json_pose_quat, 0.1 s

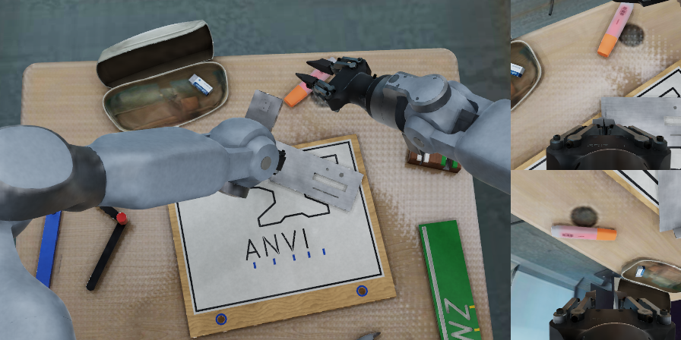R 634 -56 132, 55 57 -62, -72 69 0, 26. L 520 20 35, 28 -12 -95, -42 -91 -1, 2. Camera 110 50 1324, 28 -1 -96, -4 -100 0
{"right": {"position": [0.634, -0.056, 0.132], "rotation": [0.403, -0.352, 0.827, 0.172], "gripper": 0.026}, "left": {"position": [0.520, 0.020, 0.035], "rotation": [0.029, 0.965, -0.212, 0.154], "gripper": 0.002}}

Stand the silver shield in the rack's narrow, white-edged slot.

{"right": {"rotation": [0.402, -0.351, 0.828, 0.171], "gripper": 0.027}, "left": {"position": [0.522, 0.020, 0.061], "rotation": [0.031, 0.964, -0.212, 0.154], "gripper": 0.000}}
